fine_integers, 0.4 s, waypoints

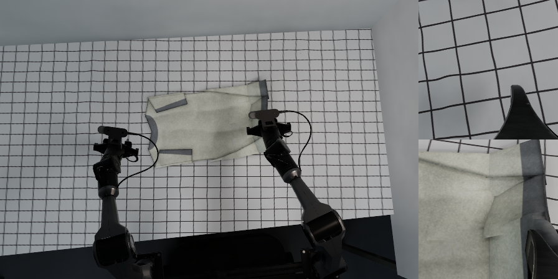R 500 -134 105, 63 2 -78, 6 -100 2, 12. L 443 371 92, 49 2 -87, -16 -98 -11, 41. Camera 240 65 1461, 14 0 -99, -4 -100 0
49979,-13397,10462,-29583,-1076,-10487,1173,44323,37113,9214,-29632,2824,-7777,4132

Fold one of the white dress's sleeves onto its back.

49458,-9033,16008,-29493,-1036,-10301,0,44332,37115,9227,-29624,2826,-7792,4200
